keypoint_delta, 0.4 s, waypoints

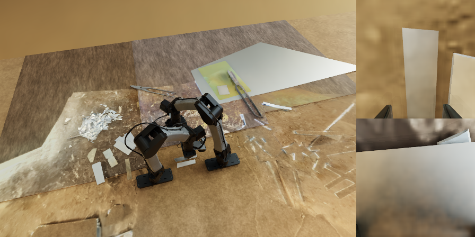R -7 1114 759, 3 100 3, 94 -4 35, 79. L 64 1106 571, 6 100 5, 24 3 -97, 35. Camera 1130, 0 80 60, 100 0 0

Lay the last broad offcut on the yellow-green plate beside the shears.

R499428499487494513478504510 L499439499512499514513498504
